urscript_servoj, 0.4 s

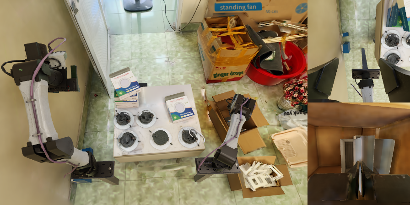R joints -31 186 118 2 29 33, 396 -619 -339, 6 -60 -80, -94 -29 15, 3. L joints 12 86 111 -87 5 10, 280 359 305, 49 0 -87, 0 -100 0, 87. Camera -165 -12 962, 49 1 -87, -3 -100 -2
servoj([-0.5324, 3.2397, 2.0511, 0.0378, 0.5098, 0.5737]) # right
rq_move(245) # right
servoj([0.2029, 1.5000, 1.9396, -1.5099, 0.0917, 0.1812]) # left
rq_move(0) # left

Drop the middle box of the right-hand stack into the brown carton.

servoj([-0.5430, 3.3226, 2.1150, 0.0950, 0.5500, 0.5614]) # right
rq_move(175) # right
